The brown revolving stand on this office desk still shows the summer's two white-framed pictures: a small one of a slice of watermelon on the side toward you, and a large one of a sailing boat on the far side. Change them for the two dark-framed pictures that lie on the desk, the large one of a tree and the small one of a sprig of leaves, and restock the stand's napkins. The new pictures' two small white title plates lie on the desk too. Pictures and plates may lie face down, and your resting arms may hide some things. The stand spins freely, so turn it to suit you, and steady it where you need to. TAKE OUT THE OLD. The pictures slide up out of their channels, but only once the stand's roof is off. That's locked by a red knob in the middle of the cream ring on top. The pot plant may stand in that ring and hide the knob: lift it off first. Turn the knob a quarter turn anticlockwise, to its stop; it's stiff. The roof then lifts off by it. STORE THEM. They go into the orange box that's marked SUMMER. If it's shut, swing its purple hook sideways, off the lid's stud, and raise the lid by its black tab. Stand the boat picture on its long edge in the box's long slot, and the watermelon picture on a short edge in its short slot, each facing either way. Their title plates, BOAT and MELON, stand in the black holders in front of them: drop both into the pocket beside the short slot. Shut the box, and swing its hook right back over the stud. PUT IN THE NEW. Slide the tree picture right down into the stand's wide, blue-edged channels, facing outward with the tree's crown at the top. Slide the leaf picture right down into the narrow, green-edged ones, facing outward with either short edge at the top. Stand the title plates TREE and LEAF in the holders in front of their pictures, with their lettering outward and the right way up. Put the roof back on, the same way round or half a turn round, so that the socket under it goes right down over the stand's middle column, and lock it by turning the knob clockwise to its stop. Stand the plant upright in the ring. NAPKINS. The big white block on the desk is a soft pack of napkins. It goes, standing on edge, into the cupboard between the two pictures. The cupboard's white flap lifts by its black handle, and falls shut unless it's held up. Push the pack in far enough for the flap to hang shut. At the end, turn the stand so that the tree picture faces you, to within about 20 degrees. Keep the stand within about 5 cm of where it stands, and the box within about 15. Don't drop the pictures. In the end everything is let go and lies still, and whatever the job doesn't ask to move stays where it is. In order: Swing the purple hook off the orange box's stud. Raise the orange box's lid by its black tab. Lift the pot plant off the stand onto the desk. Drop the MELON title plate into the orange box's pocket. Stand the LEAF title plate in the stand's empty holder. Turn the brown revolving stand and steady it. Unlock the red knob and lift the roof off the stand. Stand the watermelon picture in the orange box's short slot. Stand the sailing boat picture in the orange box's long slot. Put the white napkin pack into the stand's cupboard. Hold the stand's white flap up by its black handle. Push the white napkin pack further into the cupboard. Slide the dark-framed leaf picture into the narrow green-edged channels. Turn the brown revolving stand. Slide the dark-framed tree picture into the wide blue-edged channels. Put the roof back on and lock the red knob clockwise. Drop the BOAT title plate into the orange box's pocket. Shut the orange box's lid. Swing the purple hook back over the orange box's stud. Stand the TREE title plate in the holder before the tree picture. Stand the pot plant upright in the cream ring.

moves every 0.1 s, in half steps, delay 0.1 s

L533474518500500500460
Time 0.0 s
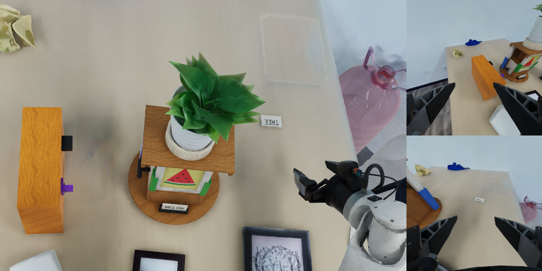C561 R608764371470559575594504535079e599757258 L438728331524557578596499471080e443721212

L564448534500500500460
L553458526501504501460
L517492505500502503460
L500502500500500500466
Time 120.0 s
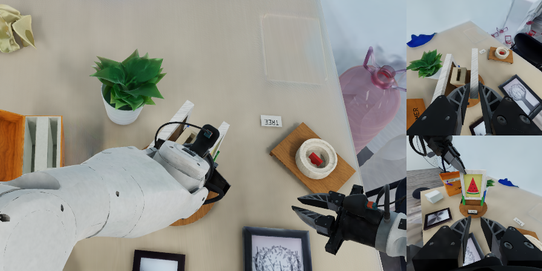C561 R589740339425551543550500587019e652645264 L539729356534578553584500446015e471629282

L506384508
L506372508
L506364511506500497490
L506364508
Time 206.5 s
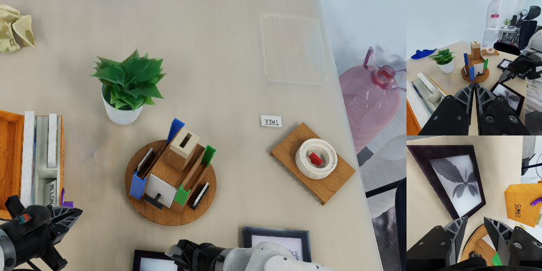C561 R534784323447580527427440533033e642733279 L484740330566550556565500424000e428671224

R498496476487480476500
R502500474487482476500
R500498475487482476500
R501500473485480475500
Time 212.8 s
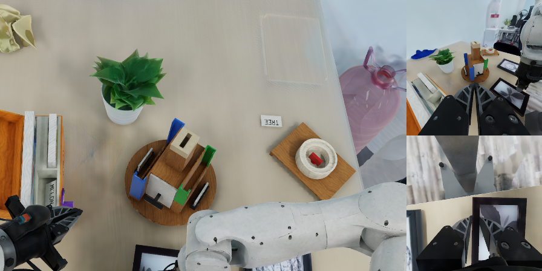C561 R537783302495598480400496509015e617702320 L484740330566550556565500424000e428671224

R478432529489524526490e552474484
R486438531489526526490
R492444528489524526490
R502452524489526526490
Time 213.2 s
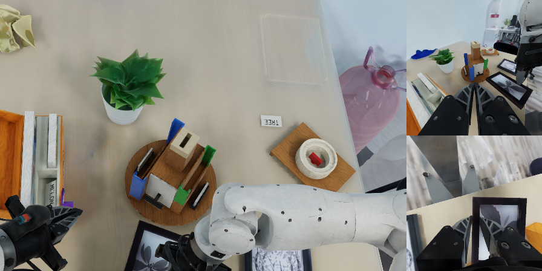C561 R533771306477594475404482523015e626698317 L484740330566550556565500424000e428671224

R506456523488526527490
R513458521486526526490
R516460521486526526490
R517462520488526527490
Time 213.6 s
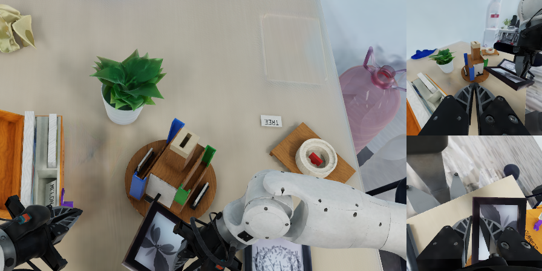C561 R533759311452584473417466544015e640698307 L484740330566550556565500424000e428671224

R520464519486526526490
R520462519486526526490
R520462519488526524490
R520464519488526524490
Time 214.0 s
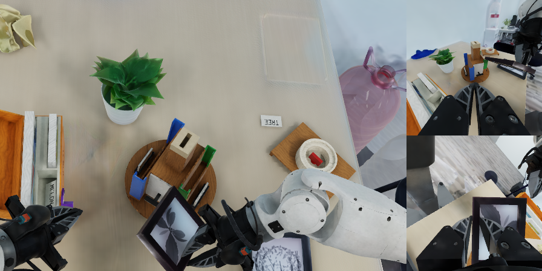C561 R535752314435572476431457559015e649697298 L484740330566550556565500424000e428671224

R520462519486526526490
R520462519486526526490
R519464521488526524490
R517466520488524524490
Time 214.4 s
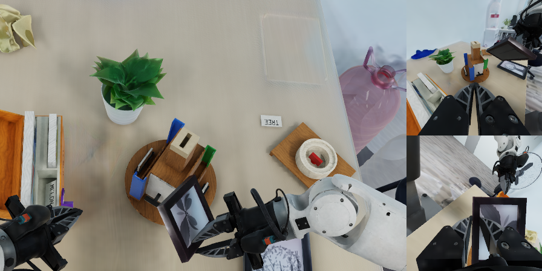C561 R539743319417553484455452575015e657695286 L484740330566550556565500424000e428671224

R516466521486524526490
R513468524486526526490
R512472525486526526490
R507478524486524526490
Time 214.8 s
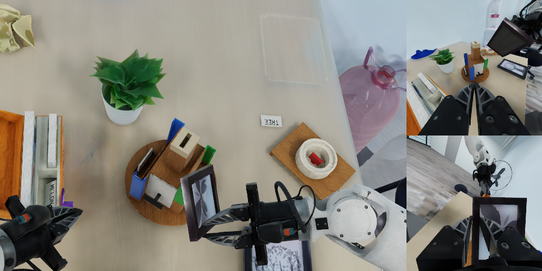C561 R541735324407535496479453586015e661693278 L484740330566550556565500424000e428671224

R505482527486524526490
R501486531486524526490
R499488535486522526490
R495494537486522526490
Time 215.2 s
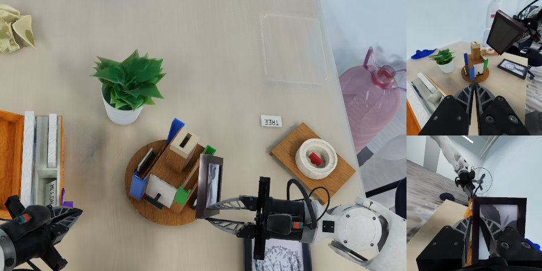C561 R542731331402517511503459591015e662693275 L484740330566550556565500424000e428671224

R488496538486522526490
R482500538486522526490e489538517
R478502540486522526490e485546519
R479512533483520526490
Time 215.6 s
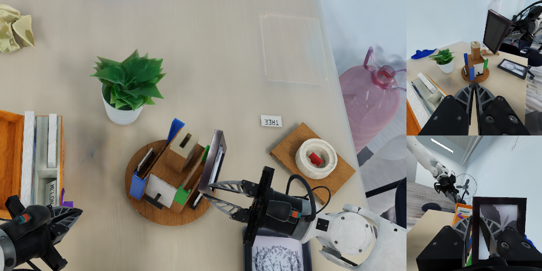C561 R541729341404501528526469591015e660698277 L484740330566550556565500424000e428671224

R481512526486516523490
R483504523490512519490
R487502510496506510490
R489500509497504509490
